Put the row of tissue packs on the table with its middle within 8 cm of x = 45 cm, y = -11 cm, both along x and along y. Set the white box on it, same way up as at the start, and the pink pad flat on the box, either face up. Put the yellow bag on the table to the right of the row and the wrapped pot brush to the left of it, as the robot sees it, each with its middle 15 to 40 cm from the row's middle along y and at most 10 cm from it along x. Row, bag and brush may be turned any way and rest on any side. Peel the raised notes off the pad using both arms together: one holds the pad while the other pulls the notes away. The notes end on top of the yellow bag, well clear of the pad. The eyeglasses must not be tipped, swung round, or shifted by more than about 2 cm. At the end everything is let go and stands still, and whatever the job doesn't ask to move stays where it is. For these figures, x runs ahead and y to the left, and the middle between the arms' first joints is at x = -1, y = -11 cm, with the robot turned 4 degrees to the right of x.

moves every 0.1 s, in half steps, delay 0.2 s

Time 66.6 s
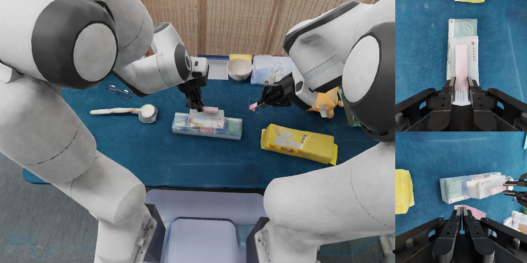C555 R551672392442580513421440516002e564548294 L497682398534594496488500401016e445549317

R591506440496502498498
R590506441496502498498
R588508443
R588512443497502500498
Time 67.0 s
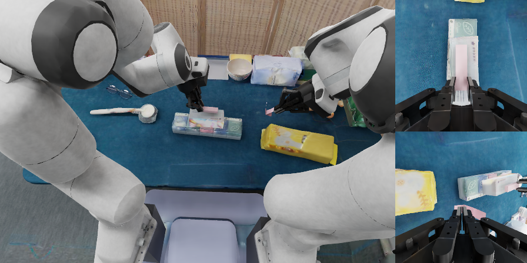C555 R565674387443581515421441519002e566548293 L497682398534594496488500401016e445549317

R578518446
R571526450493500501498
R552534456493498501498
R539538463491498502498
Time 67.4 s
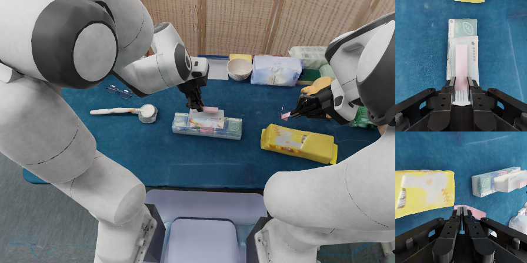C555 R579676383445582519421442521002e568548293 L497682398534594496488500401016e445549317

R526538469493496501498
R521536476493496501498
R517532483494496500498
R515528487
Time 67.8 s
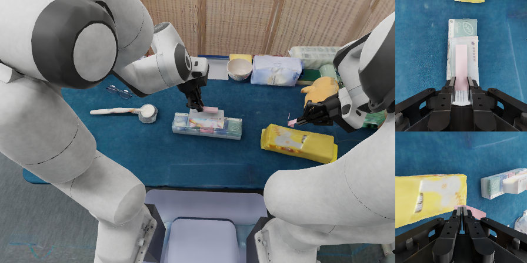C555 R584680380445582518421442522002e570548296 L497682398534594496488500401016e445549317

R512518489
R509516492
R506516492
R506514492
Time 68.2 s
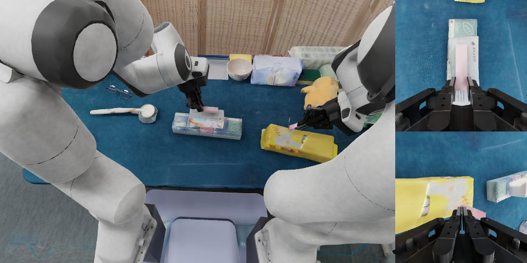C555 R585685379446583515420444521002e571549300 L497682398534594496488500401016e445549317

R505516493
R505518493
R505514493
R503510495
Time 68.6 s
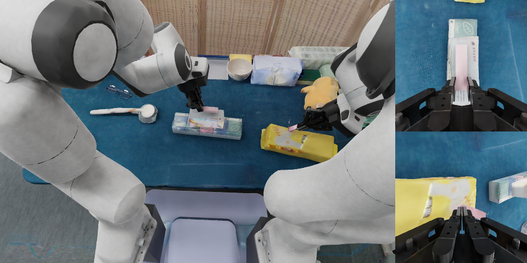C555 R585687378446583515420444521002e572549302 L497682398534594496488500401016e445549317

R503504495
R502502496
R502500496
R500500494
